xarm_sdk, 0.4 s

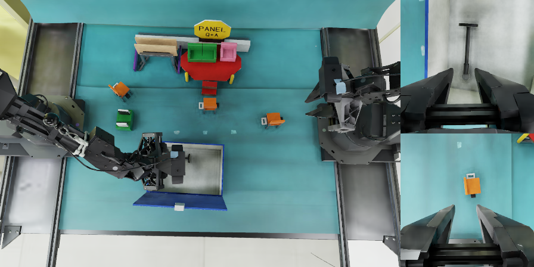R 16 -270 220, 2 48 -88, 100 -1 1, 27. L -98 98 73, 21 -36 -91, -98 -4 -21, 27. Camera -205 1 869, 22 0 -97, 2 -100 0
right.set_servo_cartesian([16.1, -269.7, 220.4, 179.3, -28.7, 89.6])
right.set_gripper_position(341)
left.set_servo_cartesian([-97.7, 98.3, 72.6, -167.1, -21.4, -92.1])
left.set_gripper_position(337)

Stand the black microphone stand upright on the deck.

right.set_servo_cartesian([16.3, -269.8, 220.4, 179.3, -28.7, 89.6])
right.set_gripper_position(347)
left.set_servo_cartesian([-98.4, 100.4, 67.2, -166.8, -20.8, -92.4])
left.set_gripper_position(328)
